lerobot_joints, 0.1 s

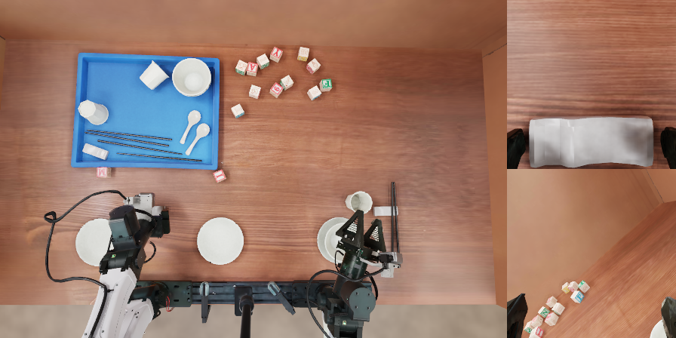R joints -4 0 1 1 15 39, 234 -309 201, 94 -33 1, -25 -73 -63, 91. L joints 9 72 20 -14 3 8, 236 278 15, 43 1 -90, 1 -100 0, 85. Camera 296 -4 940, 8 -3 -100, 2 -100 3
{"right_j1.pos": -4.1, "right_j2.pos": 0.4, "right_j3.pos": 0.9, "right_j4.pos": 0.8, "right_j5.pos": 15.1, "right_j6.pos": 39.4, "right_grip.pos": 100, "left_j1.pos": 9.3, "left_j2.pos": 71.7, "left_j3.pos": 20.4, "left_j4.pos": -14.3, "left_j5.pos": 3.1, "left_j6.pos": 8.4, "left_grip.pos": 93}

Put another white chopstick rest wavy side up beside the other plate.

{"right_j1.pos": -4.1, "right_j2.pos": 0.4, "right_j3.pos": 0.9, "right_j4.pos": 0.8, "right_j5.pos": 15.1, "right_j6.pos": 39.4, "right_grip.pos": 100, "left_j1.pos": 8.8, "left_j2.pos": 66.4, "left_j3.pos": 25.2, "left_j4.pos": -21.0, "left_j5.pos": 2.8, "left_j6.pos": 7.1, "left_grip.pos": 94}
